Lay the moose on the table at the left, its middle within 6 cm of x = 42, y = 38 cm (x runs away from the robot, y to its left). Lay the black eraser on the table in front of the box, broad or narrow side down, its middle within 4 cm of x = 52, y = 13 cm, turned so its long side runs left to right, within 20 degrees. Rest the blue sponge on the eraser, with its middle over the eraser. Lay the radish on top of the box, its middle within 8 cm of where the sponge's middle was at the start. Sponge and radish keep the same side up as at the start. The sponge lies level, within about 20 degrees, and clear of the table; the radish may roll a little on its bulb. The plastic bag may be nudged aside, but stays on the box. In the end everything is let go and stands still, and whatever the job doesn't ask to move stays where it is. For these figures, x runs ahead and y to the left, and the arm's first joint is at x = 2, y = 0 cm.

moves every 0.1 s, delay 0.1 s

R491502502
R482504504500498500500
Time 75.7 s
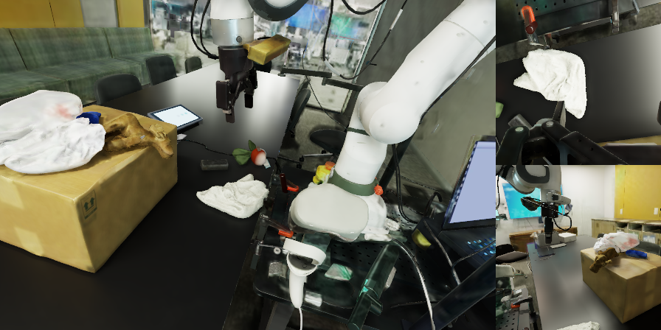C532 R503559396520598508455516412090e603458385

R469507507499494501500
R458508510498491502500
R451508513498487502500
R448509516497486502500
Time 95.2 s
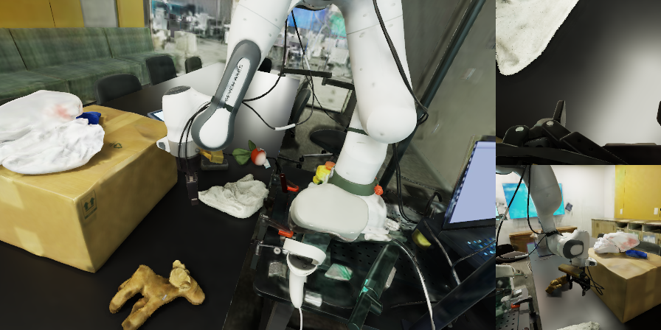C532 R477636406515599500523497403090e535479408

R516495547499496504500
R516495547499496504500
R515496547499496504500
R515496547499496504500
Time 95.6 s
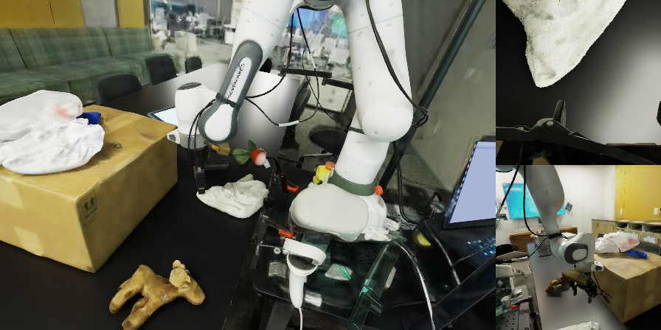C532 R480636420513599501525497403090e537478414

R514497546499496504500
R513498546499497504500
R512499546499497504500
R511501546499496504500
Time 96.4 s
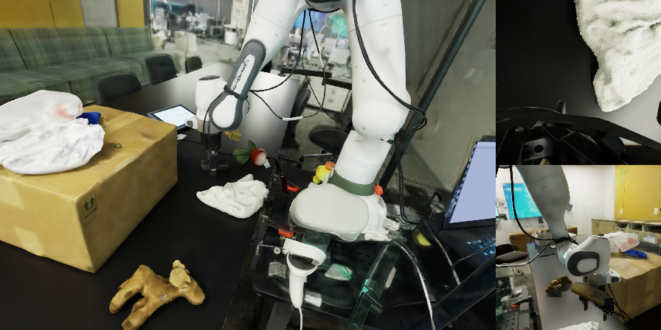C532 R485636448508600501527499404090e542479425

R502509548498497504500
R501510548498497504500
R500510547499497504500
R499510546499497504500
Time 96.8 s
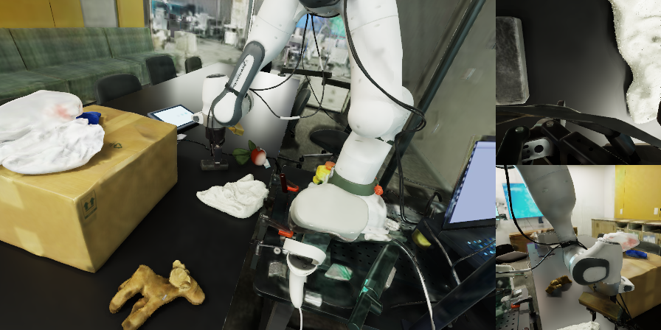C532 R486637463506600501527499404090e544482432

R499510546498496504500
R498510546498496504500
R499510546498497504500
R498509532498497503500
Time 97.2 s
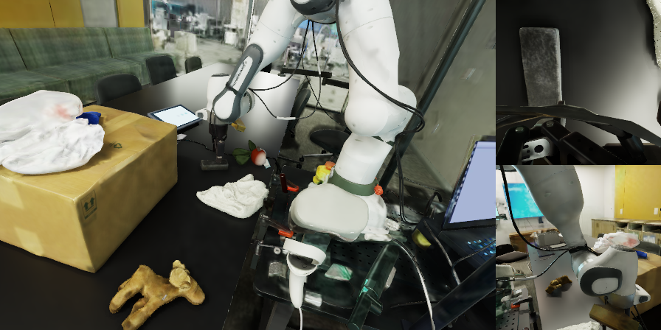C532 R487639478503600502529501404090e545485438

R497508526497498503500
R496507521497497502500
R496506520497497502500
R497505518497498502500
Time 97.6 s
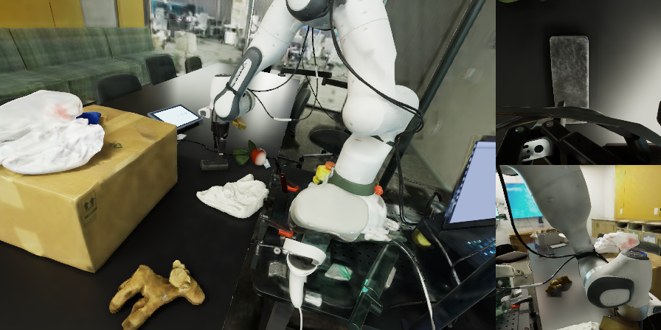C532 R486641486501600502529502404090e545489443

R498504515497498501500
R499504512497498501500
R499503509497498501500
R499503508497498501500
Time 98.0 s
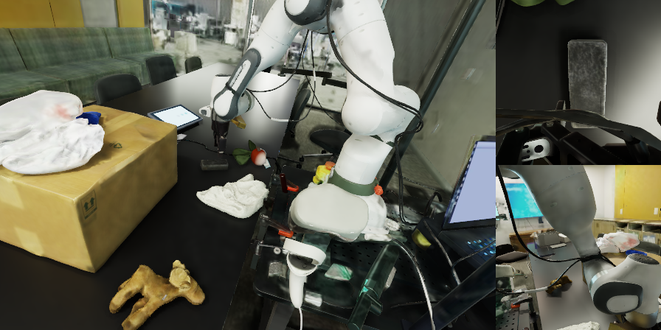C532 R486642491501600503529502404090e545491445

R499503507496498501500
R499503507496498501500
R499502507497498501500
R499502504497498501500
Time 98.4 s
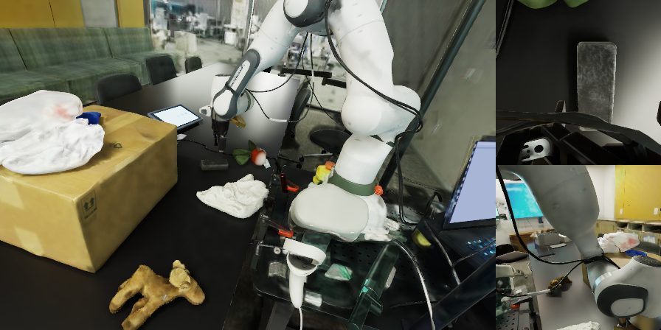C532 R486642494501600503530502405090e546492446

R500502500497498501500
R500501498497498501500
R500501498497498501500
R500500498497498501500
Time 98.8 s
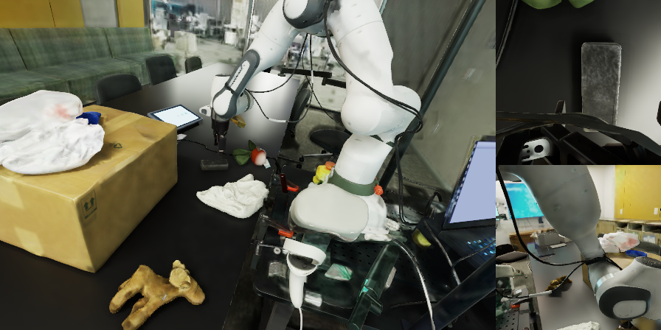C532 R486643495501600503530502405090e546493447

R500500498497498501500
R501500497497498501500
R501501497497498501500
R501501497497499501500
R501501497497499501500
R501500497497499501500
R501500497497499501500
R501500498497499501500
R501500498497499501500
R501500498497499501500
R501500497497499501500
R501500497497498501500
R500500498497499501500
R500500497497499501500
R500500497497499501500
R499500497497499501500
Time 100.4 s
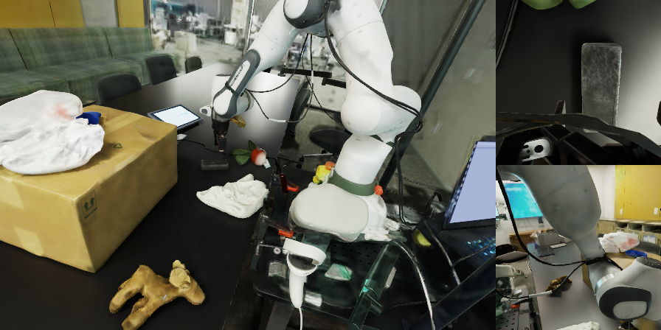C532 R486643495501600502530502405090e546493447

R500501497497499501500
R499501497
R499501497
R499500497
R497507500
R495515502
R493526503
R493534503
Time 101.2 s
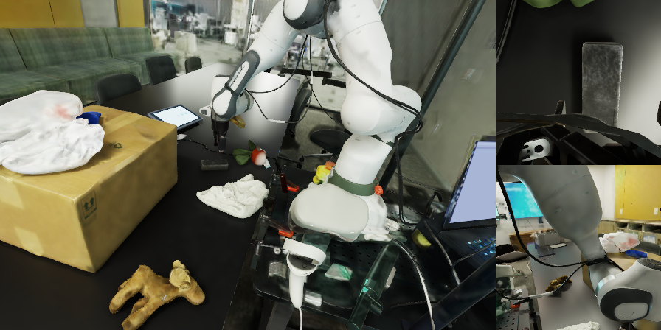C532 R485645495501600501530501405090e545495448

R494530502
R495529502
R495524503
R495521503
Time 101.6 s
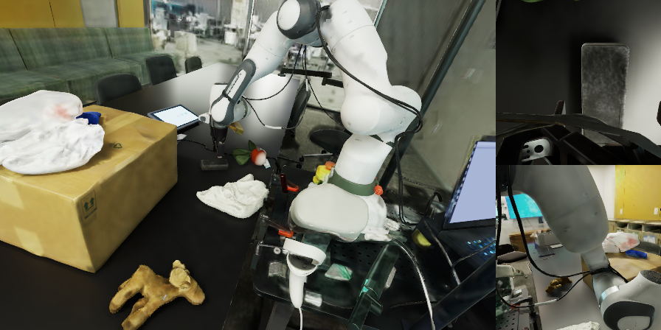C532 R485653495502600499529498404090e543501451

R495519504
R496514504501498502500
R497513504502498502500
R497511504502498501500
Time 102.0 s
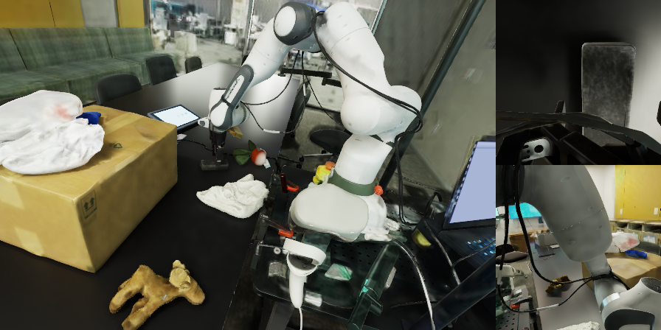C532 R484658495501600498529498404090e542505453

R498511504502498501500
R498512504
R498512504
R498509504
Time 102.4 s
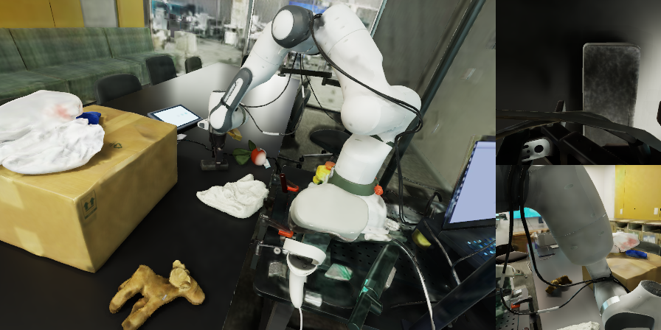C532 R484660495501600498529498404090e541507453

R498506504
R498504504
R498502503502498501500
R499502502
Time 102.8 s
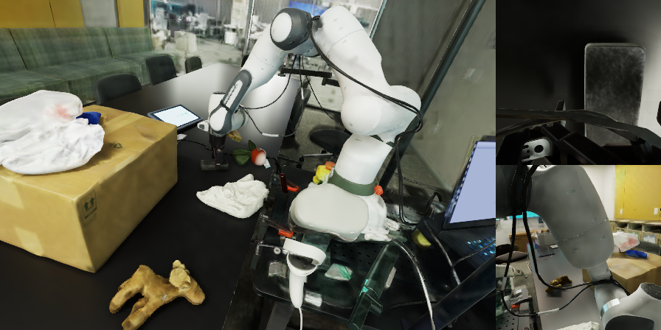C532 R484661495501600499529499404090e541508453

R499501502
R499501502
R500501502
R500501502
R500502502
R500502502
R500502502
R500501502
R500501502
hold
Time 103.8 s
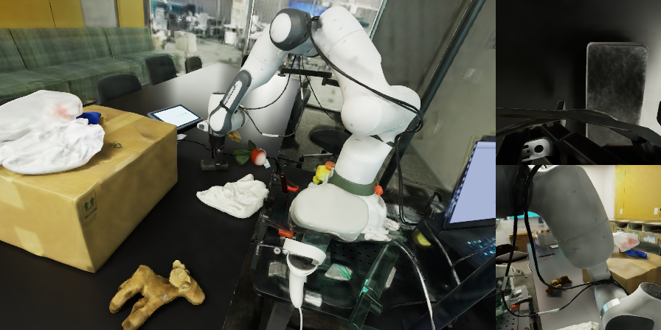C532 R484662495501600499530499405090e541508453

hold
hold
hold
hold
hold
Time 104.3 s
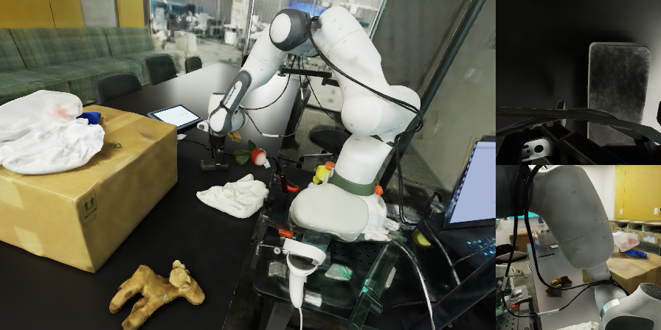C532 R484662496501600500531500405090e540509453

hold
hold
R501500499500500500460
R501500499500500500460
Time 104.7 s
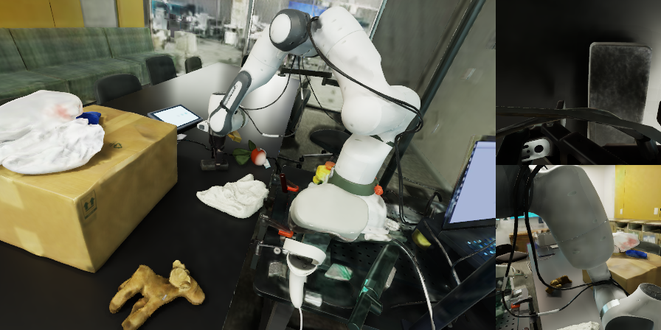C532 R484662496501600500531500405087e540509453

R501500499500500500460
R501500499500500500460
R501500499500500500460
R501500499499500500460
